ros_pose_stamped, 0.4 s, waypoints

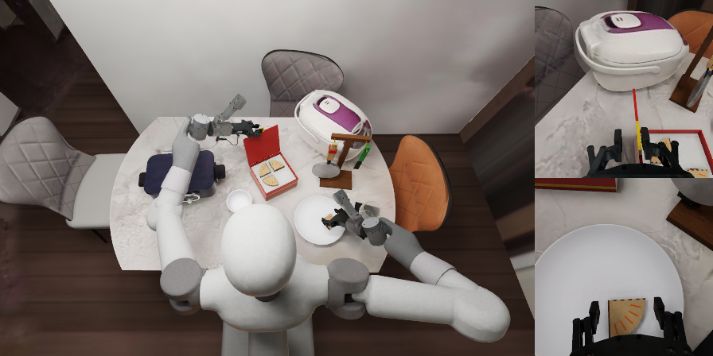R 326 -272 68, 52 38 -77, 59 -81 0, 64. L 642 40 258, 37 -80 -47, -87 -47 13, 23. Camera -95 -10 1202, 47 1 -88, 0 -100 -1
right_pose: {position: {x: 0.3261, y: -0.2717, z: 0.0677}, orientation: {x: -0.894, y: -0.291, z: -0.323, w: 0.106}}
right_gripper: {position: 0.0643}
left_pose: {position: {x: 0.6416, y: 0.0396, z: 0.2583}, orientation: {x: 0.754, y: -0.407, z: 0.411, w: 0.311}}
left_gripper: {position: 0.0231}

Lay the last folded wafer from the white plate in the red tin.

right_pose: {position: {x: 0.3271, y: -0.2719, z: 0.0292}, orientation: {x: -0.895, y: -0.289, z: -0.325, w: 0.104}}
right_gripper: {position: 0.0651}
left_pose: {position: {x: 0.6416, y: 0.0394, z: 0.2583}, orientation: {x: 0.754, y: -0.407, z: 0.411, w: 0.312}}
left_gripper: {position: 0.0224}
